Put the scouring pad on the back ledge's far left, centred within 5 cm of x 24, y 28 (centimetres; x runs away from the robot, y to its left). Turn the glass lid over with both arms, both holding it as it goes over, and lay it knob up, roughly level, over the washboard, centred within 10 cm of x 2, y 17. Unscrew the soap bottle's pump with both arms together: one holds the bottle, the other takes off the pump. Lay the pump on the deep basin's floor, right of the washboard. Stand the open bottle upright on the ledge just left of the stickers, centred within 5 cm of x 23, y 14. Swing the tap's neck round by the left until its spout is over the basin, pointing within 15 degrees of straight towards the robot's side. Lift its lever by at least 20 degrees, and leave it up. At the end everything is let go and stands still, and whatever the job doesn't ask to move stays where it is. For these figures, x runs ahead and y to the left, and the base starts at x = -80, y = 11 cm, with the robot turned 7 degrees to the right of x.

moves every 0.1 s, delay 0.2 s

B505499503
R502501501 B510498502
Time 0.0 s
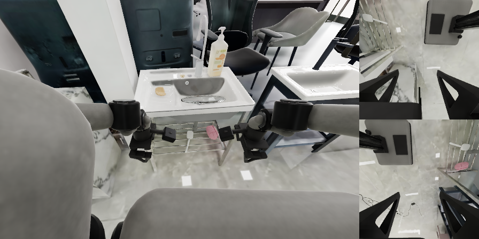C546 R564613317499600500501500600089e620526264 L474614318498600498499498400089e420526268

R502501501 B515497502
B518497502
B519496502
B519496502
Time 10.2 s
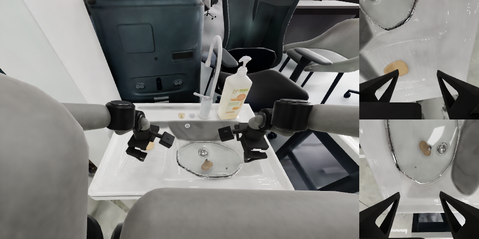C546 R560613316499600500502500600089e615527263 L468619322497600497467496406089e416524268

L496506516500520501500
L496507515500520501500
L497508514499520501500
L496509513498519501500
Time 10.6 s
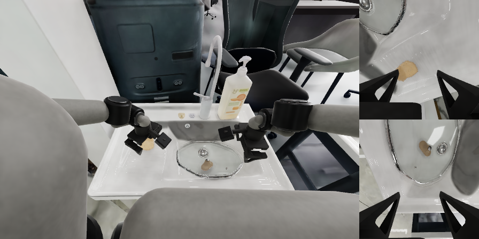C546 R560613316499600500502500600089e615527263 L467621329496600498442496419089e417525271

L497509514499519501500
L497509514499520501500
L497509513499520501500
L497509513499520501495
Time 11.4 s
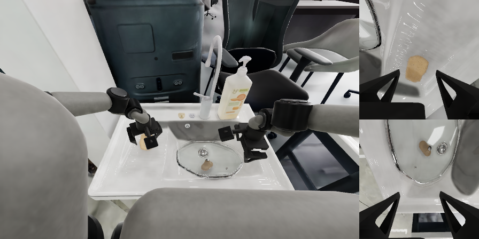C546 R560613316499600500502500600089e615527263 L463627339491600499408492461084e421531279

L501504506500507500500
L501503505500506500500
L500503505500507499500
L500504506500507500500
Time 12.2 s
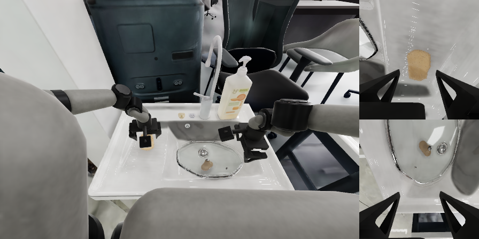C546 R560613316499600500502500600089e615527263 L463630343491600500402491482084e423534284

L500503502500504500500
L502502501
L502501501
hold
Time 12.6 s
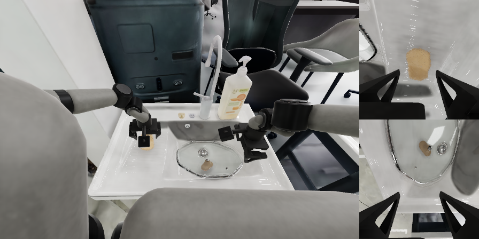C546 R560613316499600500502500600089e615527263 L462630344491600500401491486084e424535284

hold
hold
hold
hold
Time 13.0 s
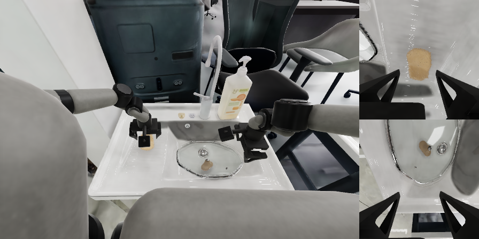C546 R560613316499600500502500600089e615527263 L463631344491600500401491486084e424535284

hold
L499502500
L499504499
L499506498
L500505498
L500505499
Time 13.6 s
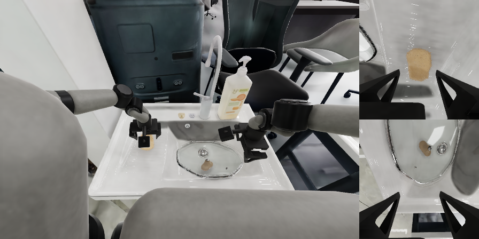C546 R560613316499600500502500600089e615527263 L463632344491600501401491487084e424536285

L500506499
L499507498500501500500
L499506498
L499505499
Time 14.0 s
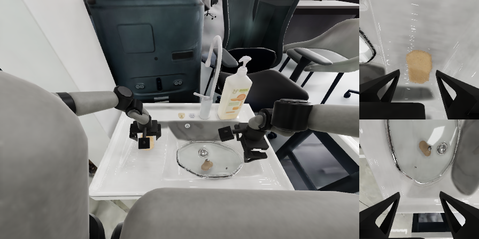C546 R560613316499600500502500600089e615527263 L462633343491600501401491488084e424537285

L500506499
L500507499
L500506499
L499505500
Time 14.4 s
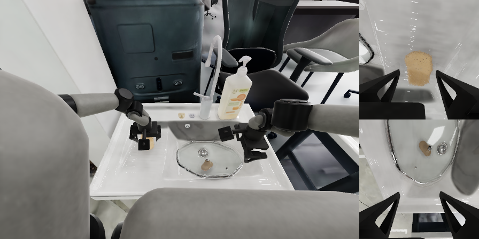C546 R560613316499600500502500600089e615527263 L462635343491600501401491488084e424538285

L499506500
L499507500
L500505500
L500504501
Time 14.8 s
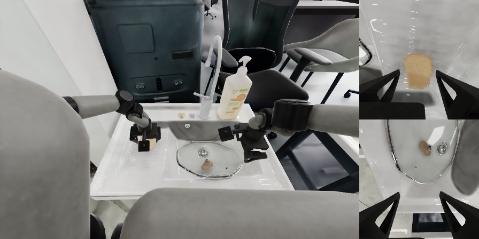C546 R560613316499600500502500600089e615527263 L462638343491600500401491488084e425539285

L500505502
L500506501
L500505500
L500505500
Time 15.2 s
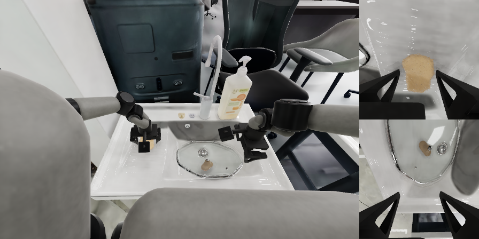C546 R560613316499600500502500600089e615527263 L462639343491600500401491488084e425540285

L499506501
L499506501
L500505501
L500500500
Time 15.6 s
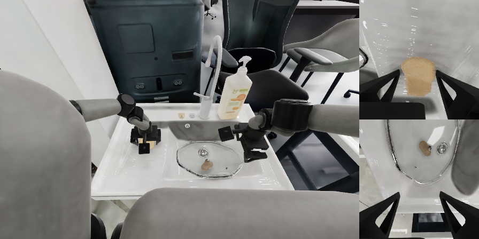C546 R560613316499600500502500600089e615527263 L462641343491600500401491489084e425541286

hold
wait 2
L500502500500500500490
L500503500500500500490
L500502500500500500460
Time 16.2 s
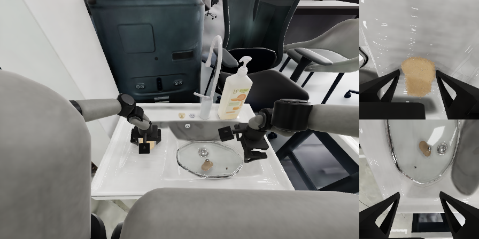C546 R560613316499600500502500600089e615527263 L462641343491600500401491489080e425541286

L501502500500500500460
L501501500500500500460
L501501500500500500460
L500501500500499500460
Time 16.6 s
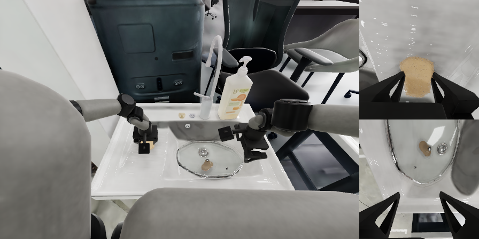C546 R560613316499600500502500600089e615527263 L462641343491600500401491489057e425541286

L500501500500499500460
L500493499
L500486499
L499468505
L495452512
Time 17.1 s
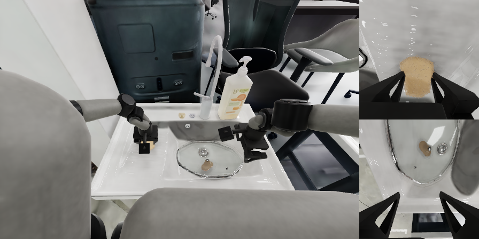C546 R560613316499600500502500600089e615527263 L462640343492600500401492489057e425540286

L495464510
L497484506
L500498498
L500500496
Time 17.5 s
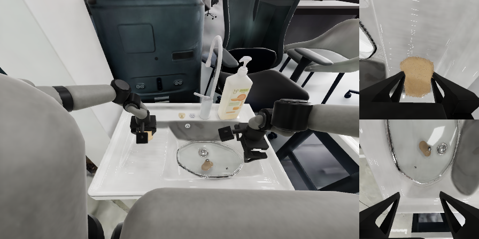C546 R560613316499600500502500600089e615527263 L461627347491600502401492487057e425534285

L500500496
L500500496
L500500497
L500500498
hold
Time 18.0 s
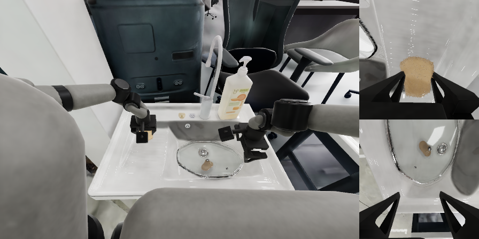C546 R560613316499600500502500600089e615527263 L461628346491600501401491488057e425534285

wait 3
L498499504501498499490
L496497508502497498490
L490493520505492497490
L487490530507487495490
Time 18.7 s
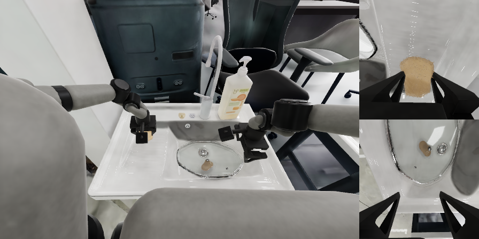C546 R560613316499600500502500600089e615527263 L461628346492600501401492488057e424534285

L483488536508484494490
L483489535508484494490
L489494523506489496490
L490496524505490496490
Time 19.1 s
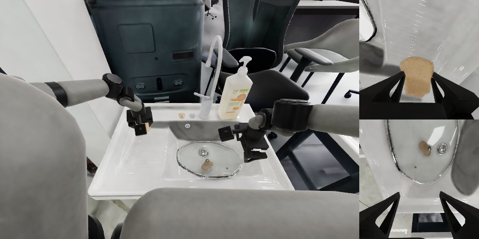C546 R560613316499600500502500600089e615527263 L456623358498600509405501470057e424534285

L488497531506488495490
L489496528506489496490
L495501527505492496490
L495506532505492496490
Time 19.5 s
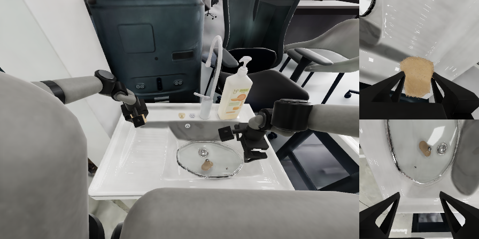C546 R560613316499600500502500600089e615527263 L450621367500599515410507457057e425536287

L492507533505491496490
L494510529504493497490
L496514529504494497490
L500516521503496498490
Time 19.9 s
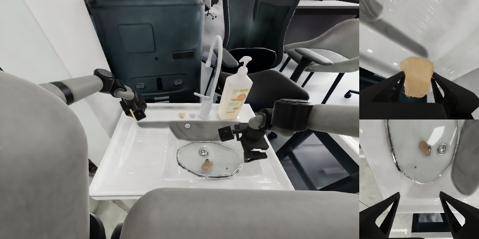C546 R560613316499600500502500600089e615527263 L447623379503598521416514448057e429540291

L503517511
L503513505
L501508503
L501503503501500499520
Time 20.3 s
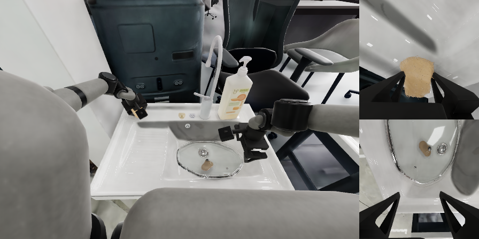C546 R560613316499600500502500600089e615527263 L447628384504597523418516445057e433545295

L501502502501500499520
L501502502501500499519
L498503500
L498504499
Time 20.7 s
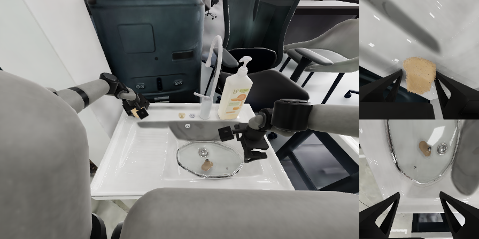C546 R560613316499600500502500600089e615527263 L448628385506597524418518446074e434546295

L498504499
L498504499
L499498498
L500493496
L505484490499499500500
L510476487499498499500
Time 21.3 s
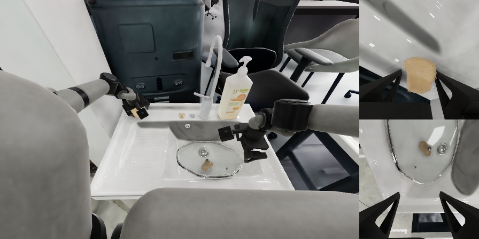C546 R560613316499600500502500600089e615527263 L448628384505597523417518446075e433544294

L515474484500497497496
L516478481500496495500
L513488481499497496500
L514494480498497496500
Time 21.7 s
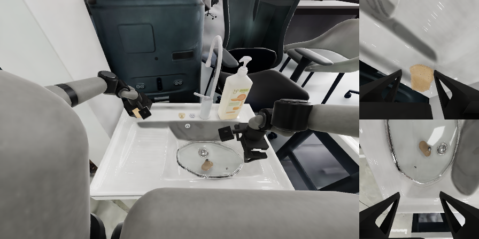C546 R560613316499600500502500600089e615527263 L455621376510597521420520444072e427539289

L519495478498496495500
L523497474498496494500
L522497475498496494492
L521497476498496494492
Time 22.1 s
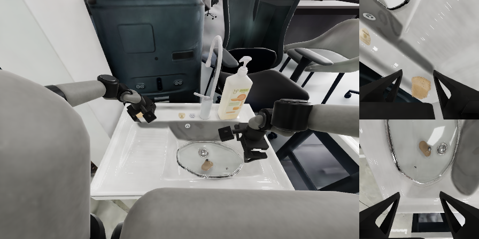C546 R560613316499600500502500600089e615527263 L463621365515597517423523440072e423536283

L523497476498496494495
L524497475498496494500
L524497475498496494500
L523497476498496493500
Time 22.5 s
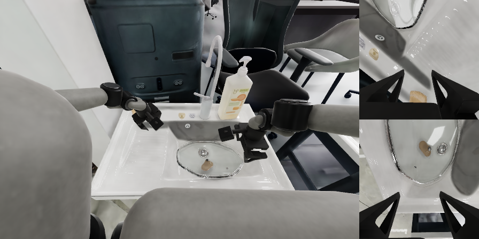C546 R560613316499600500502500600089e615527263 L472622354522597513428525436064e420534279

L523498476498496493491
L523499476498496494491
L524499474498496494500
L524499474498496493500
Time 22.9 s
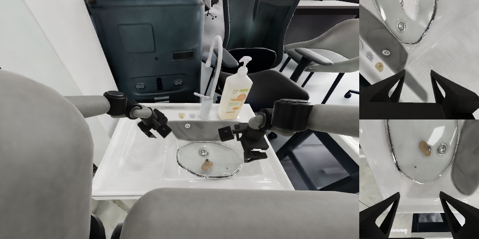C546 R560613316499600500502500600089e615527263 L482622343530595511433529432054e418532276

L523501473497496493500
L523502473497496494500
L524505473497496494493
L522507474497496493493
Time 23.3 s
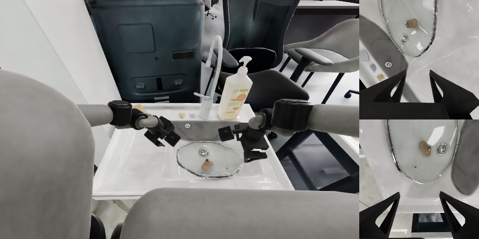C546 R560613316499600500502500600089e615527263 L491623332537592509438532428054e417532273

L518509477497496494500
L511506485498497497500
L509506489498497498500
L509506491499498497500
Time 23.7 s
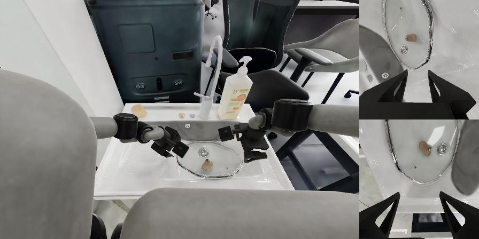C546 R560613316499600500502500600089e615527263 L498626322543590506443533425047e416534272

L509508488499498497500
L509506490499499497500
L508504493
L506503496
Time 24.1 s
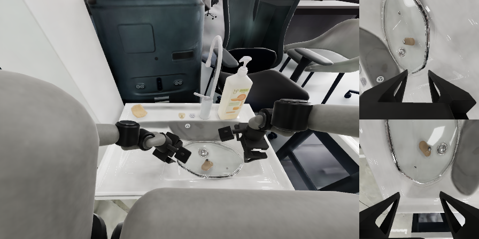C546 R560613316499600500502500600089e615527263 L500629318546589505446533422047e416536272

L505503497500499499500
L505503497
L505503497
L504503497500499499500
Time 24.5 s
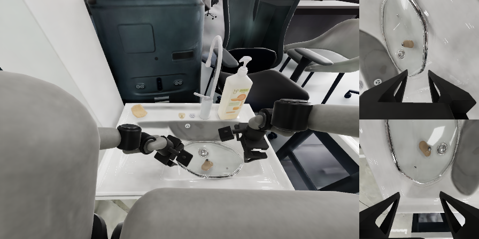C546 R560613316499600500502500600089e615527263 L501630317547588505447533422047e416537272

L504503498
L503502498
L503501499
L502500501
